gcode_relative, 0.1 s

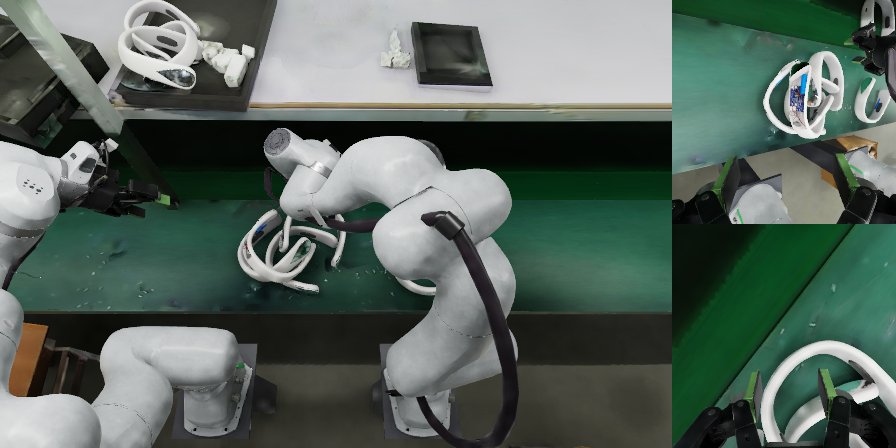R 510 2 140, 22 -25 -94, -76 -65 -1, 58. L 332 376 352, 21 -51 -83, 5 -84 53, 88. Camera -102 -48 1116, 46 0 -89, 0 -100 0

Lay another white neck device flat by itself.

T1 G91 G1 X-4.0 Y8.8 Z0.1 A0.3 B0.4 C-1.7 S58.1
